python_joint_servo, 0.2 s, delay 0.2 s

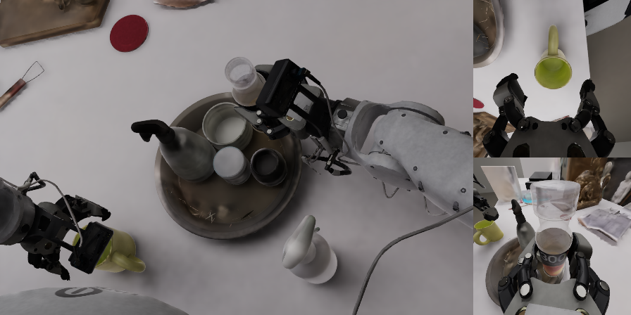R joints -31 -40 0 -89 -39 -19 -25, 443 -35 186, 38 92 -7, 92 -38 1, 57. L joints -6 -14 34 -131 57 -43 -39, 213 248 115, -6 -16 -98, -93 38 0, 108. Camera 130 -225 859, 29 27 -92, 8 -96 -26
right.servo_j([-0.542, -0.699, 0.007, -1.546, -0.680, -0.327, -0.437])
right.gripper.move(0.057)
left.servo_j([-0.112, -0.247, 0.601, -2.290, 0.995, -0.758, -0.686])
left.gripper.move(0.108)

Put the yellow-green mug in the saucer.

right.servo_j([-0.606, -0.791, -0.024, -1.412, -0.741, -0.307, -0.526])
right.gripper.move(0.032)
left.servo_j([-0.036, -0.333, 0.629, -2.224, 1.060, -0.674, -0.643])
left.gripper.move(0.109)
